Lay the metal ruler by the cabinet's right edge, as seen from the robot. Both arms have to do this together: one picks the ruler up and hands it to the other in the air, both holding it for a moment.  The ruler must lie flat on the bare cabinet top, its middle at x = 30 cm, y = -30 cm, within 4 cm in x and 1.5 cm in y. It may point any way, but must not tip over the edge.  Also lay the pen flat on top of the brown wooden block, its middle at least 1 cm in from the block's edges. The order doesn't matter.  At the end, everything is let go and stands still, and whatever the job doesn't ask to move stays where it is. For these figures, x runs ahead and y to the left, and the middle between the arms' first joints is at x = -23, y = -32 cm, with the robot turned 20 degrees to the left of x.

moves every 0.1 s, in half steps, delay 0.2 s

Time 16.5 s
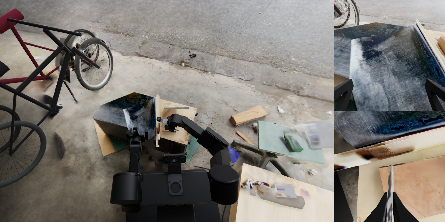C559 R499791395470593519533492594007e582754347 L448788388498534594600499503099e442787267

R511484593498558500493
R503468602502560500493
R499458598502554504493
R503454594504546504493
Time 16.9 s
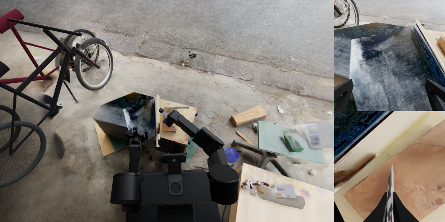C559 R500796406478595524571498570007e575755348 L448788388498534594600499503099e442787267

R510464583508532502493e474456537
R506476566508520500493e484460533
R511482551508508496493
R508490538508504496493
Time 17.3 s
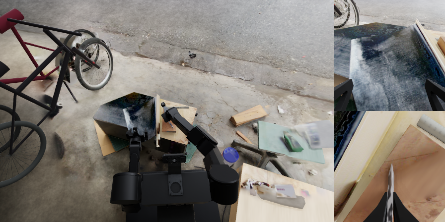C559 R500798415482595526586502551007e567754350 L448788388498534594600499503099e442787267

R512490531506504496493
R515490527504504494493
R515490525502502494493
R515490525502502494493
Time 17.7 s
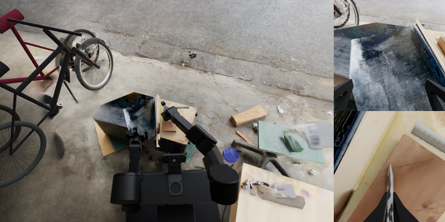C559 R499798417481594529586502551007e566753351 L448788388498534594600499503099e442787267

R517490525502504496493
R517490525502504496493
R517490525502504494493
R517490525502504496493
R515490525502502496493
R517490525502504496493
R517490525502504494493
R517490525502504496493
R515488525502502496493
R517490525502504494525
R517490525502504494525
R515486525504502496519
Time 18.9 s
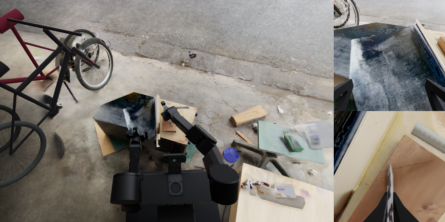C559 R499799417481594528586502551012e566753351 L448788388498534594600499503099e442787267

R523486527504504496500
R525486527504504496500
R524486529504504496500
R524484529504504494500
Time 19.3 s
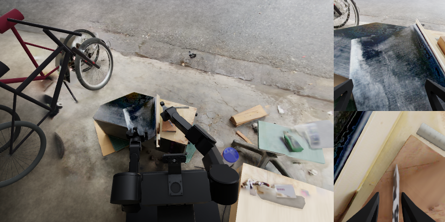C559 R497799416481594528585502552030e565753351 L448788388498534594600499503099e442787267

R525468527504504496516
R525450527504504496516
R536434540506504498524
R545418554512500501516
R570428580520498505509
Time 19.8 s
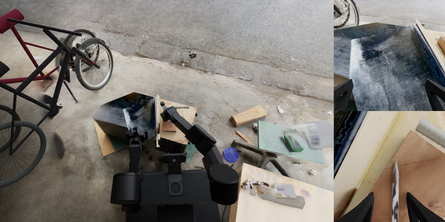C559 R500798416483595525586502551051e567752351 L448788388498534594600499503099e442787267

R585436599524496509500
R611454606522500509500e569446522
R622462611520502507500
R615462602518502503500
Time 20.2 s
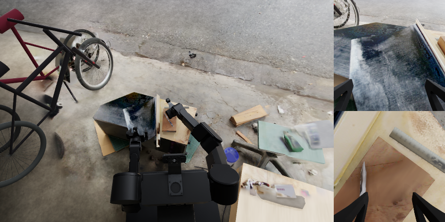C559 R512796426475591532583503556059e576749353 L448788388498534594600499503099e442787267

R593460589516502505500
R562456569514502505500
R551450561512504503500
R527444550510502503500
